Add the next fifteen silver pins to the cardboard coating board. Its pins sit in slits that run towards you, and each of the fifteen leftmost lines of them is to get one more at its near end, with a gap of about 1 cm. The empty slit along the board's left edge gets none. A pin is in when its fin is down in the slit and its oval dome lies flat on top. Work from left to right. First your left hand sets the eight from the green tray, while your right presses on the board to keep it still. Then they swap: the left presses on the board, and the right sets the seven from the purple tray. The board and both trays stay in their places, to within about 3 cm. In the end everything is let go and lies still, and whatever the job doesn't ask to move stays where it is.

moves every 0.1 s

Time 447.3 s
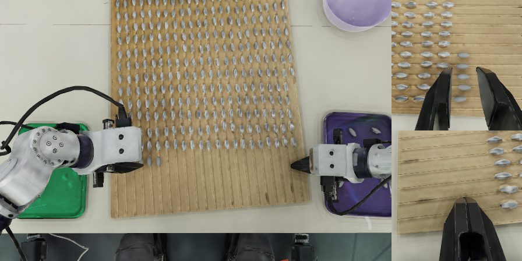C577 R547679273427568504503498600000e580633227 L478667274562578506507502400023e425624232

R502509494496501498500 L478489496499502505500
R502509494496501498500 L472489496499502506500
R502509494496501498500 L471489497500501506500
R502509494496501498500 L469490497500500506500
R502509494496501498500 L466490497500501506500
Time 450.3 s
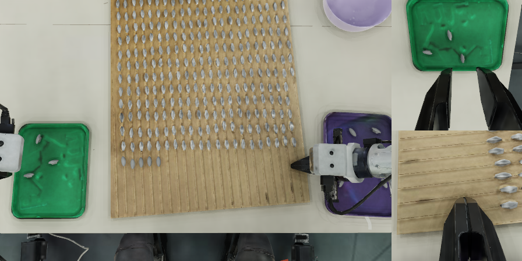C577 R547679273427568503503498600000e580633227 L431655268528596499499499400023e422605220

R501509494497501498500 L497498501
R501509494497501498500 L497498501
R502509494497501498500 L497498501
R502509494496501498500 L497498501
R502509494496500498500 L497498501
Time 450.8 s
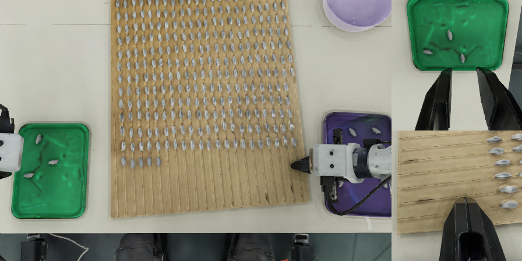C577 R547679273427568504503497600000e580633227 L430655268528596499499499400023e422605220

R502509494496501498500 L497499500
R502509494496500498500 L498499500
R501508494497500498500
R502509494497500498500
R501509494497500498500
R502509494496501498500 L501503501500508500500
R502509494496501498500 L502507502500517500500
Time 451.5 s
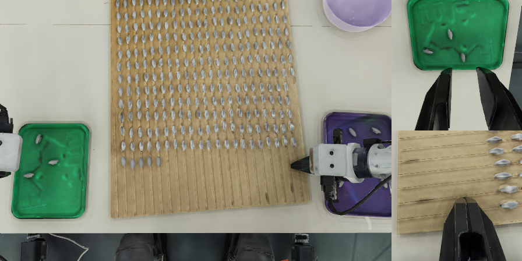C577 R547679273427568503503498600000e580633227 L431656269528596498495500400023e422606221

R502509494496501498500 L503510503501523500500
R502509494497501498500 L503511502500524501500
R502509494497501498500 L504512501500525501500
R502509494497501498500 L504514501499525501500e504510516
R502509494496500498500 L504516501499525501500e505507517
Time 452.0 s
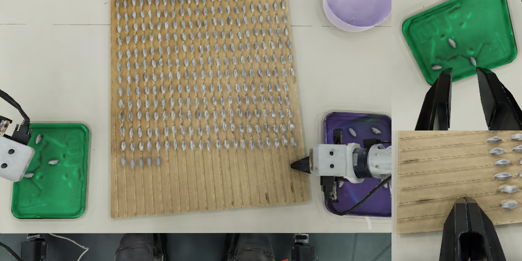C577 R547679273427568504503497600000e580633227 L433659271526596491461502408023e423614227

R502509494496500498500 L505519500498525501500
R502509494496501498500 L506521498497525501500
R501509494497500498500 L506519499498525501500
R501509494497500498500 L505518500499525501500
R502509494497501498500 L505518500498525501500
